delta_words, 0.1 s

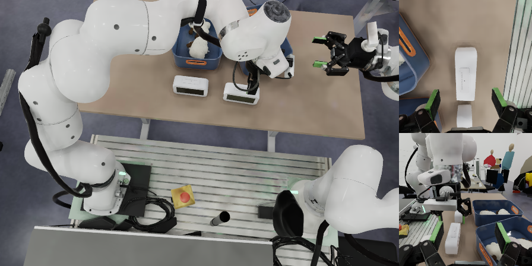R 374 728 527, -99 0 12, 12 0 99, 82. L 193 858 488, 1 100 1, -11 1 -99, 82. Camera 987, 1 95 32, 100 -1 0

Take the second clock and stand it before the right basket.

R right 0 tipaway 0 close 1 L left 3 up 21 tipnear 1
